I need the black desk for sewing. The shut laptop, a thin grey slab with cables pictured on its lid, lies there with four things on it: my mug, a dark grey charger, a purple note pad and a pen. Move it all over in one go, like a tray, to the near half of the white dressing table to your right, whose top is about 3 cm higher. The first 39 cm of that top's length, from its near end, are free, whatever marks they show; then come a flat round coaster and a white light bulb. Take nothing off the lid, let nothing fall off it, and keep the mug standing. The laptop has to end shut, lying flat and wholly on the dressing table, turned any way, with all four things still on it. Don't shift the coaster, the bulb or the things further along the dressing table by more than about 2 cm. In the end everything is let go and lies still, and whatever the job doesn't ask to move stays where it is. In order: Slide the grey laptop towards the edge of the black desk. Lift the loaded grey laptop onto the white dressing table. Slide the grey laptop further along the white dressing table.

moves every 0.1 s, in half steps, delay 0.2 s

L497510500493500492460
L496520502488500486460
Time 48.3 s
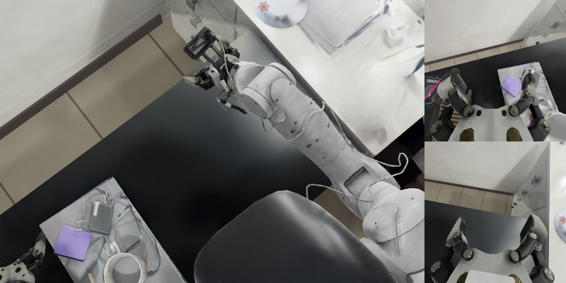C577 R486774363445562556570496572121e582763285 L386765255466555576591499542121e467760164

L492528504481498478460
L491536506476498472460
L490536507476500472460e418470506
L490536507476500472460e416462499
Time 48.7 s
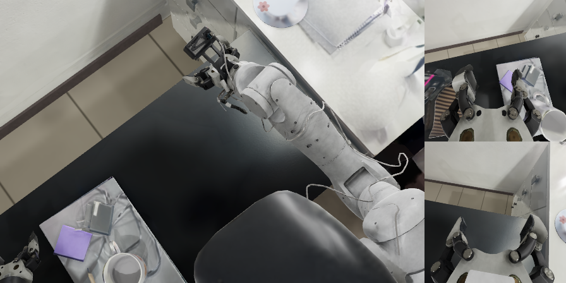C577 R486774363445562556570496572121e582763285 L386771255473567569590491543071e461759167

L487542500472498471460
L489540504475498471466
L490538507477500470482e425454519
L491540506476498469500e413436502
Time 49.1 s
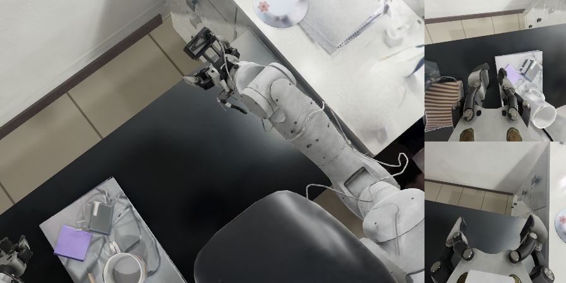C577 R486774363445562556570496572121e582763285 L384779255489583555586480547010e446753170

L484544498471498473500
L487546500472500474500
L492548501477498475500
L493546500479498479500e457452543
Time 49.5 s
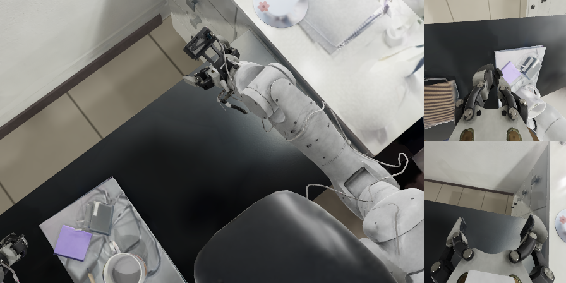C577 R486774363445562556570496572121e582763285 L384789256508591540580470552000e432743174

L496540499482498481500e467460543
L491522498490500490500
L494518501494500495500
L502520504495500494500
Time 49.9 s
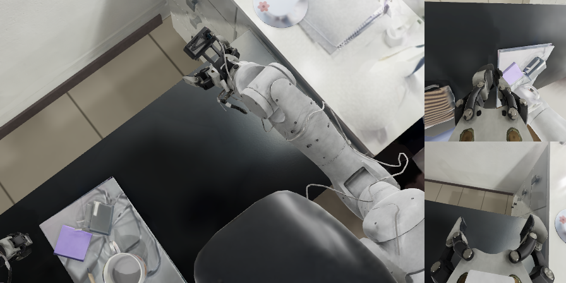C577 R486774363445562556570496572121e582763285 L383797256522593528575465557000e425734182

L505520504495500494500e488480513
L503514502496500495500e484476508
L495514496494500498500
L497514498
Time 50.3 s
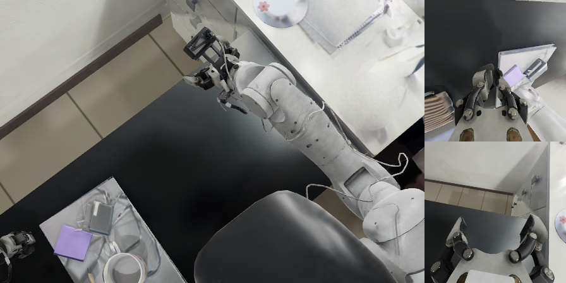C577 R486774363445562556570496572121e582763285 L384801257526593526573463558000e423732186

L500514503497500498500
L503512502495500496500e492484514
L502506504e491484508
L494500498
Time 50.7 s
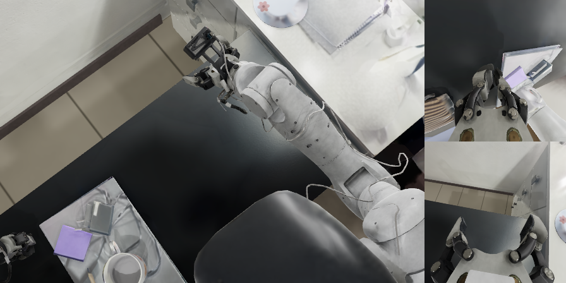C577 R486774363445562556570496572121e582763285 L384804256528593523572463559000e422730188

L495498496
hold
hold
hold
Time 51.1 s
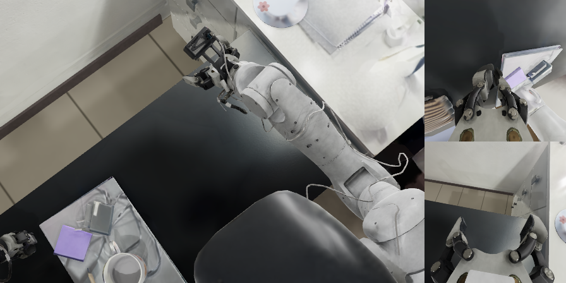C577 R486774363445562556570496572121e582763285 L384804256528593522572464559000e421729189

hold
L512512501
L524522501
L528526503
L522524507
L516514515e496494502
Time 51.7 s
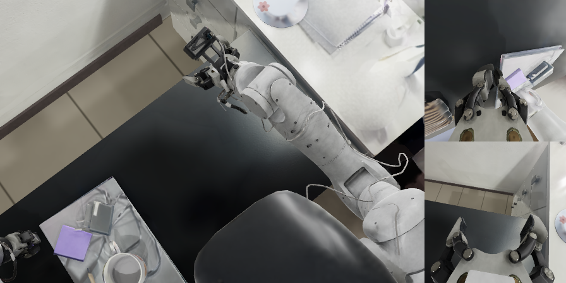C577 R486774363445562556570496572121e582763285 L386807257528593522572464559000e422730188

L520508517e493490502
L508502513
L507500518
L511498526
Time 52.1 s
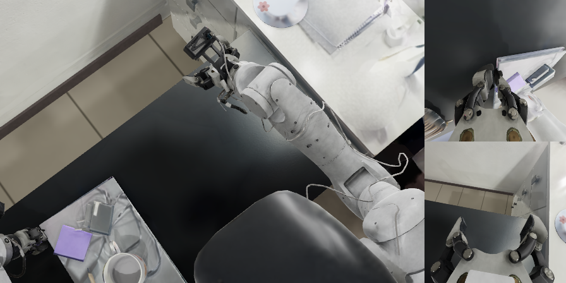C577 R486774363445562556570496572121e582763285 L389809259528594522572465560000e422729189

L516498532
L521498536
L527498538e497490518
L528500539e497490518
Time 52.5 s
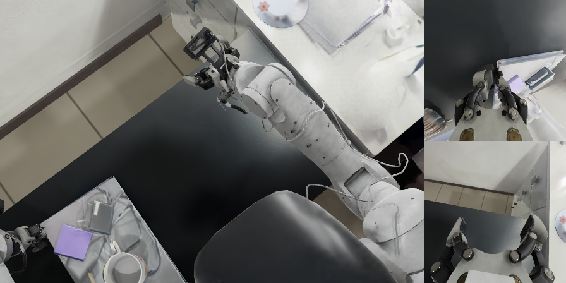C577 R486774363445562556570496572121e582763285 L389809261527594521572466561000e422729190

L526502532
L500500500500500500500
L500500500
L500504497
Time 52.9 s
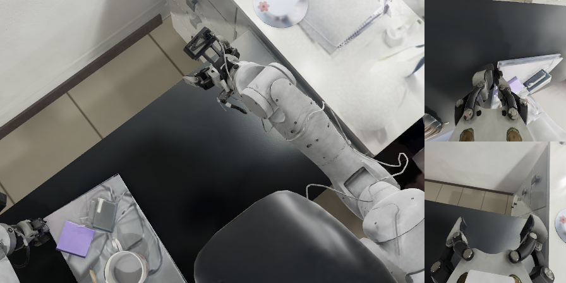C577 R486774363445562556570496572121e582763285 L390809265527594522572465560000e422729193

L508504506
L503502502
hold
hold
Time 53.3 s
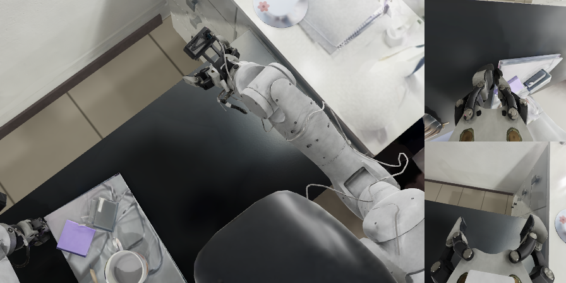C577 R486774363445562556570496572121e582763285 L390809264526594522571466561000e422729192

R493506472493500500460 L496492495500500497500
R486512446483498500460 L492484491501502496500
R477514427478496499460 L486478489
R479512429478498499460 L484474488504500498500
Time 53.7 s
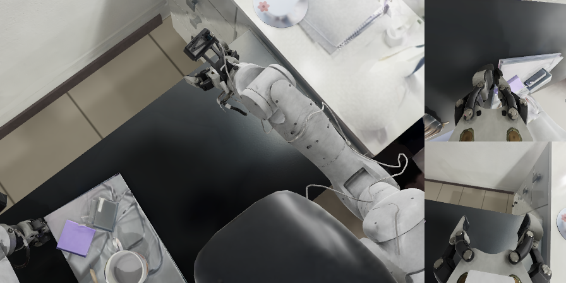C577 R486775360446564554570499571100e582763284 L390809263528594522571465560000e422729192

R477512425477498500465 L485474486
R485508451486498502479 L492482491e487480490
R485508451487498500493 L500488487504502495500e486480485
R484512438481498498500e501500498 L501486478504504495500
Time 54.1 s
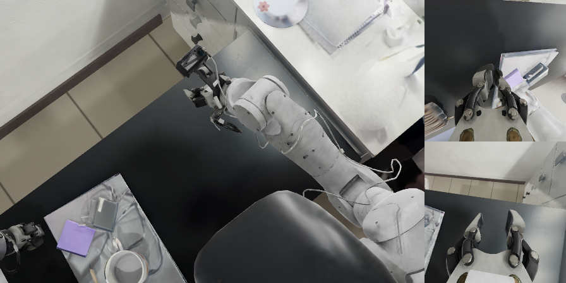C577 R482777345446572543569510572046e579765281 L388804261530592524571462560000e420726189

R477512425478496499500e500500500 L499484474504504495500
R488506456488496499500 L502490484
R487506455487498500500 L508494486502502497500
R483510440482498501500 L516492482505502494500
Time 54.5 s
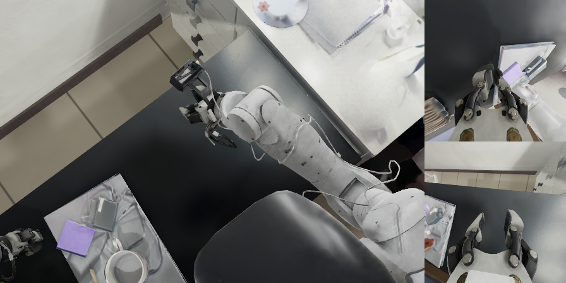C577 R479779335446577534568517571045e578765280 L388802258533591525571458557000e419724186

R478514423477496500500e500500500 L517492475505504494500e490484467
R486508452486498499500e511496516 L509496482e490480480
R488508456490498497500 L509498482501502498500
R484510442484498498500 L515496484504502495500
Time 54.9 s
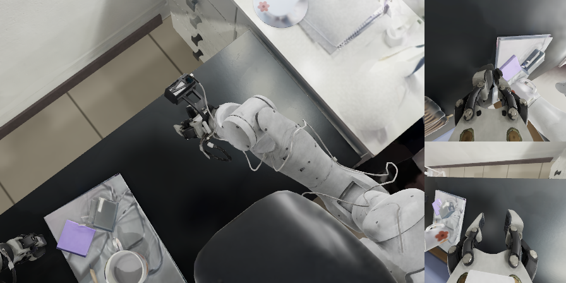C577 R476780323445581523568526569045e577765278 L391801255537589527570454555000e418723181

R480514424478496499500 L519498479503504492500
R486508452484498501500e511494516 L511498486
R486508452484498501500e515492524 L512498487502502497500e495486481
R487512448486498499500 L518496483505502496500e494482475
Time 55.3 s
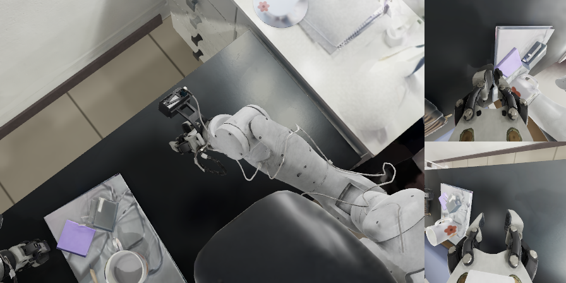C577 R473782312446583513567533566045e576766278 L394801252541587528569451552000e417722177

R480516427481496498500 L518498476504504495500
R487512450486498499500e502496511 L511500486
R487512450484498498500e505494516 L514502485502502497500
R487516448484498498500 L520500483504502495500
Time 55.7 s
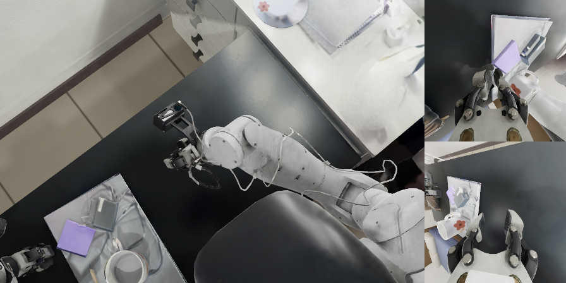C577 R470784301446584502567541562045e577765279 L397800249544585530568447550000e417720173

R479518429478496499500 L521500479505504494500
R486512452486498499500 L512498487
R488514453486498499500e496500502 L511500488502502497500e496484489
R482518441480498497500e494500498 L518498486504502495500e496482485
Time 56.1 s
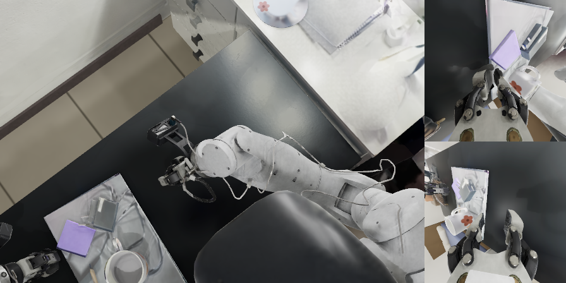C577 R467786291447584492566547558045e576765279 L401801246547582531568443547000e417720169

R481524433478498496500 L520502477502504494500
R485514456486498499500 L512500487
R483520457486498499500 L514506488
R478526456483500500500 L517506488502502497500
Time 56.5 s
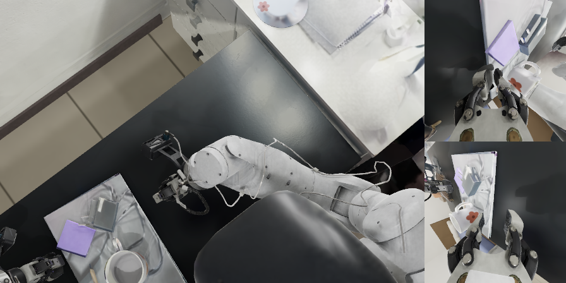C577 R464789280448583480566554552045e574766277 L404801244551580533566440545000e417718167

R477528450481498498500e487502488 L518506486
R482524461486498499500e491500496 L512506487502500497500
R489516479493500500500 L509504492
R490516487493500500500 L508504493
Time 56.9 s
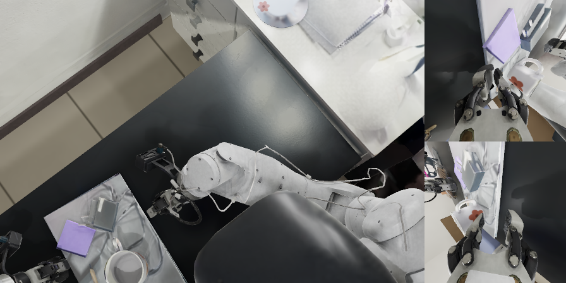C577 R460793272448581471566559546045e571767273 L407802242552578533565438543000e417718165

R490518487493498500500 L508502496
R489518492493500500500 L506504495e497490500
R489512494 L504504495501502498500e496490502
R492512494496500499500 L502502497
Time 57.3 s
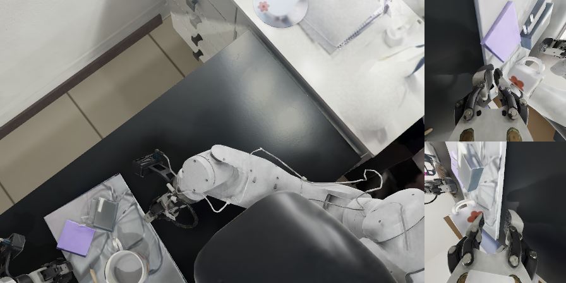C577 R458796269449579466566561544045e569767272 L409803241553578534565437543000e417717163

R492512494 L501500498
R491512496496500499500 L504502498
R491508496e496498509 L504502498
R494504498e500498510 L502502497
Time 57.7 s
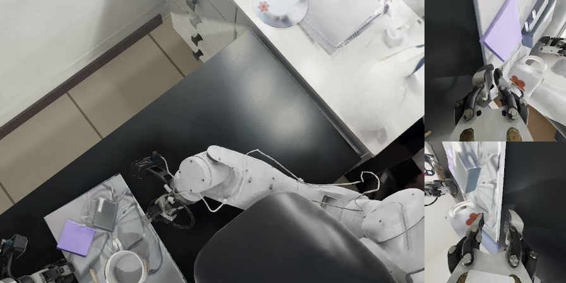C577 R456798268449579464566562543045e568767271 L410803241554577534565437542000e417716163

hold
hold
hold
hold
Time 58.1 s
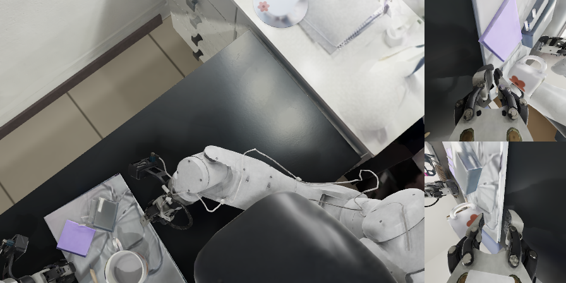C577 R455799267449578464566562542045e567766272 L410804240554577534565437542000e417716163

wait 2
R500504500 L500504500500500500540
R498508499 L502508501500500500540
R497510498 L503510502500500500540
R496510495 L506510505501500498521
R496508492 L505510504501500498508
R494508491 L505510504
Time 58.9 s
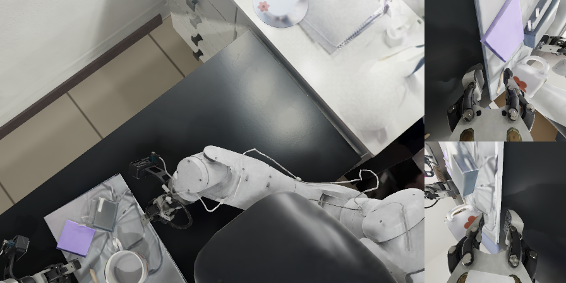C577 R455801268449578464566562542045e567766272 L411805241554577534565437542048e417717163

R495508494 L505510504
R500500500 L500500500
R500500500 L500500500
hold
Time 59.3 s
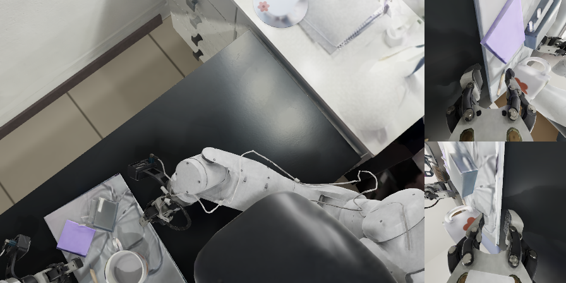C577 R454802267449578464566562542045e567766271 L411806241554577534565436542049e417718164

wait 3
R493496492 L502498501
R485494486 L503494500
R482492484 L508492503
R485492486499500502500 L512494507
R488492489498498503500 L512494511
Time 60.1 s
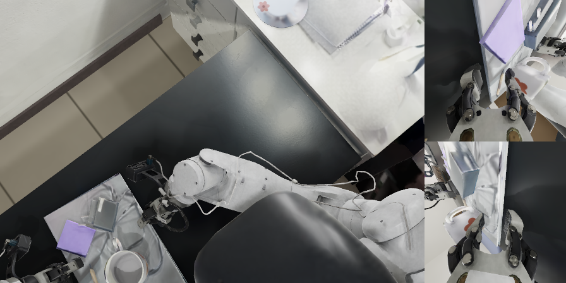C577 R453801266450578463566562542045e566766271 L412806241554577534565436542049e417717164

R492492491 L512494511503502500500
R493492492 L508494509
R492488491499498504500 L512492511504502498500
R491486488 L515490514505502496500
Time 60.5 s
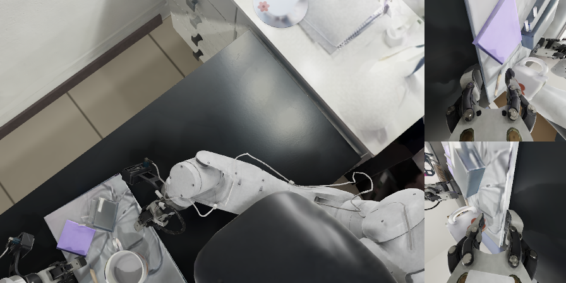C577 R451801264449578462566563541045e564766270 L413805242554577534565436542050e417717163

R490484487 L516490515505502496500
R490484487 L515490514505502496500
R490484487 L515490514505502496500
R491484488 L515492514
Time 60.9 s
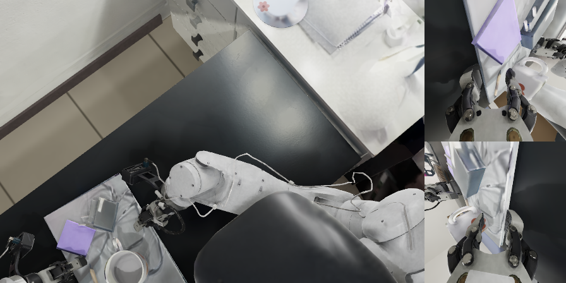C577 R451801264449578463566563541046e564766270 L413805242554577534565436542051e417717163

R491484488 L515492514
R491484488 L515492514
R491486488 L515492514
R491486488 L515492514
R491484488 L515492514
R489482484 L520490517505502496500
R486482482498500506500 L525490519505504496500
R487482480498500506500 L527490521505504496500
R486476479498498506500 L527486523506504495500
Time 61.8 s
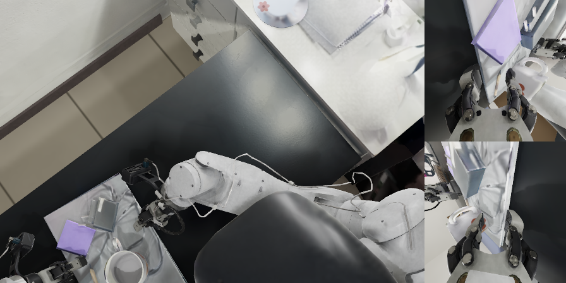C577 R451801264449578463566563541046e564766270 L413805242554577534565436542052e417717163

R484470478497496508500 L528482526506504495500
R484468478497494508500 L527478523506504495500
R484466478497494508500 L527476523508504496500
R483466480497496508507 L525478524509504494507
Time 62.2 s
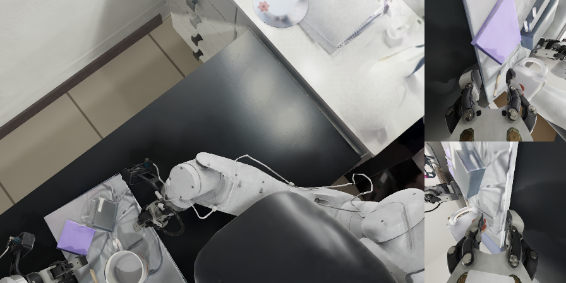C577 R451801264449578464567563540048e564766270 L414805242554578533565437543053e417717163

R482468481498496509500 L523480525509504494500
R483468480498496509500 L523482525508504493500
R483468480498496509500 L523482525508504493500
R482468481498496509500 L523482525509504494500
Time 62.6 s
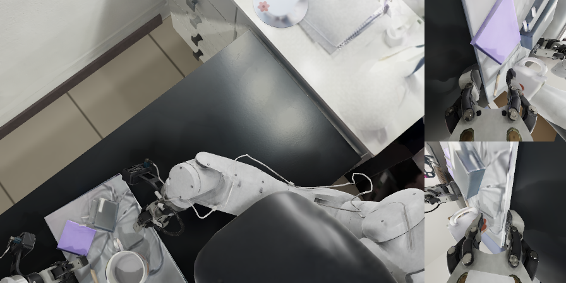C577 R451800264450578463567562540048e564766270 L414804242554578533565437542054e417717163

R482468481498496509500 L522480527509504494500
R482468481498496509500 L522480527508504496500
R482468481498494509500 L522482527508504496500
R482468481498496509500 L524482528509504494500
R482468481498498509500 L527480531509506494500
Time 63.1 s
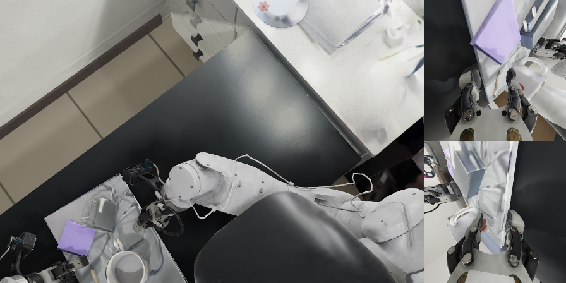C577 R451800264450578463567562540049e564766270 L414804242554578533565437542055e417717163

R489470484498502509500 L531480539508510496500
R495470486498504509500 L532482544508512496500
R504470491497508508500 L536482555509516494500
R509470494497510508500 L540482560509520494500
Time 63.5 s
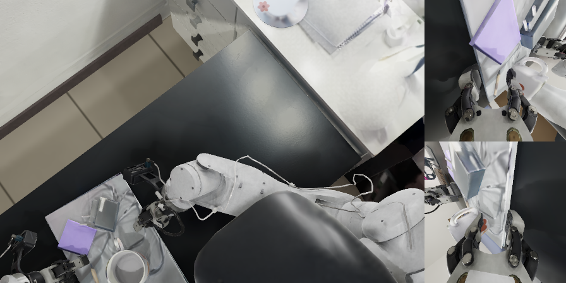C577 R452800265449579465569562539049e565767269 L415804243554578531566438541055e417717164

R514470498498512509500 L544480568508522496500
R518470499497514508500e527508455 L547480573510524497500
R523470500495514506500e526506449 L552482577511526496500
R523470500494514508500 L552482577511524496500
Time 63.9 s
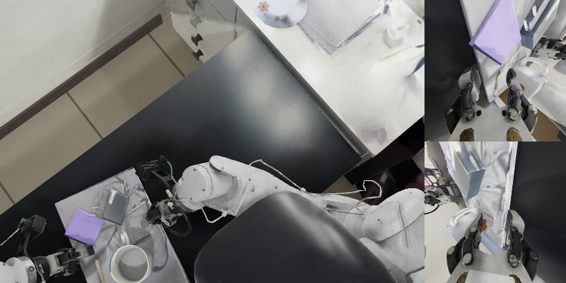C577 R457800267446579471573561531049e571768265 L418805250557579525571438534055e417720172

R524470498494512508500 L553482576512524497500
R526472499494510505500 L558482576512524497500e503498565
R500500500500500500500 L500500500500500500500
R500500500500500500500 L500500500500500500500
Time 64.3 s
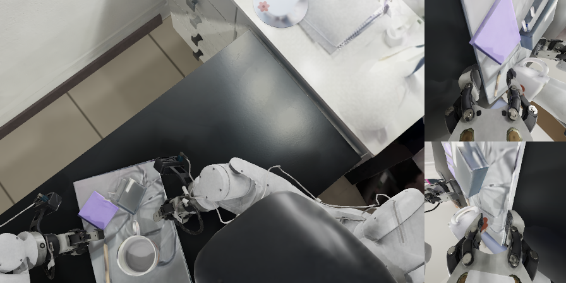C577 R463800270444579475576561522048e577769258 L422805260559579518576439522055e418723183

R502500501 L502502507
R503498500 L501498508
L499496504
L500496503
